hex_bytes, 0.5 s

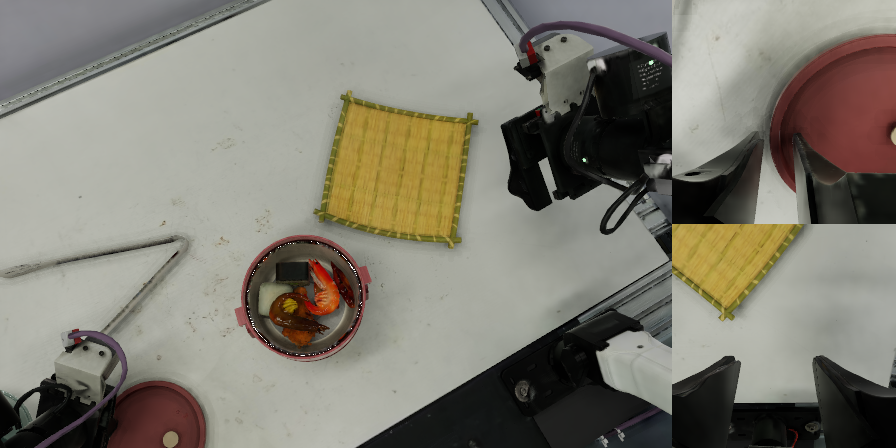R 244 570 225, -24 88 42, 87 0 49, 54. L -305 749 -65, 14 92 38, 96 -3 -29, 22. Camera 775, 1 96 27, 100 -1 0

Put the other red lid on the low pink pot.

8008008008008008006628007FA804800800800C14
